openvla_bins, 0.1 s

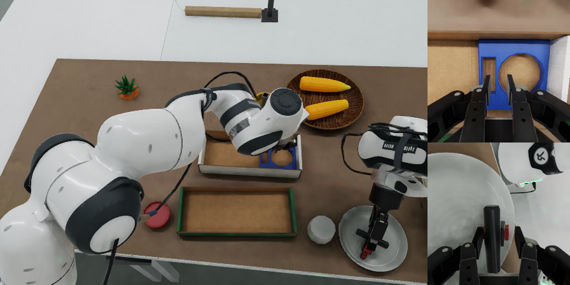R 427 271 863, -17 95 25, -42 16 -89, 46. L 184 21 1011, 8 32 94, 99 3 -10, 25. Camera 949, -6 -52 -85

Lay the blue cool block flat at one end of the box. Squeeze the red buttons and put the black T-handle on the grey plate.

130 123 128 129 128 128 135 127 122 124 126 128 121 72
